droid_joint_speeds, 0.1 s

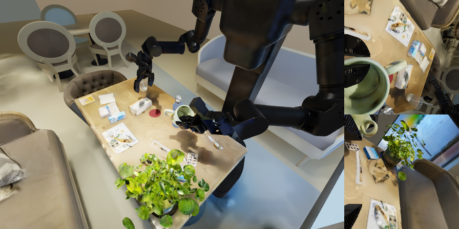R joints 18 -24 -33 -106 -23 52 67, 356 -351 253, 58 69 -43, 41 -70 -58, 105. L joints -12 33 -41 -111 21 37 -36, 343 -49 216, 12 -84 -53, -94 -27 22, 13. Camera 709 308 752, -48 -54 -69, -75 66 0

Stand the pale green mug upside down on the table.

[-0.19, -0.05, 0.13, 0.26, -0.27, 0.44, 0.23, 0.00, 0.26, -0.11, 0.36, 0.11, 0.41, -0.54, -0.15, 1.00]
